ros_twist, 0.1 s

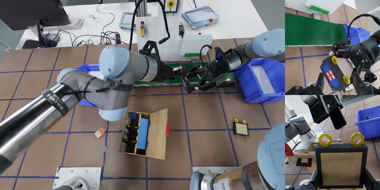R 471 -197 279, -32 86 -40, 92 19 -33, 72. L 474 -147 355, 28 -68 -68, -16 -73 67, 51. Camera 183 -26 814, 41 5 -91, -1 -100 -6

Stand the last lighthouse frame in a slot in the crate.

right_twist: {linear: {x: 0.001, y: 0.018, z: -0.017}, angular: {x: -0.01, y: -0.46, z: -0.13}}
right_gripper: {position: 0.060}
left_twist: {linear: {x: 0.003, y: -0.012, z: -0.019}, angular: {x: 0.80, y: 0.71, z: 0.16}}
left_gripper: {position: 0.040}
